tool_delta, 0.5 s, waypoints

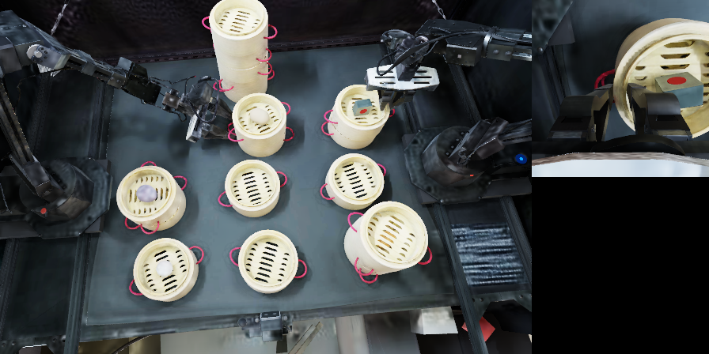R 282 676 453, -2 100 0, -100 -2 0, 13. L -101 753 441, 85 51 -15, 17 1 99, 42. Camera 778, -2 93 37, 100 2 0

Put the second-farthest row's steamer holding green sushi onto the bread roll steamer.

R503565444499499494487 L500500500500500500458
